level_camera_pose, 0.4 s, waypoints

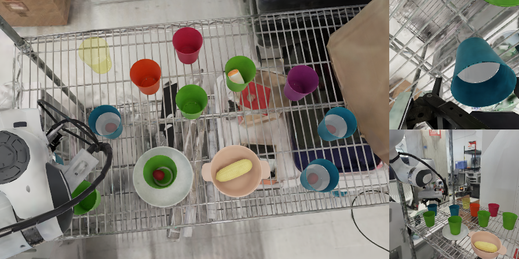R -341 784 138, -26 95 16, -59 -3 -81, 89. Camera 855, 0 97 26, 100 0 0
R415696284474595516441497419089

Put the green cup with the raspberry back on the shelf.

R415693284474595516440497420088
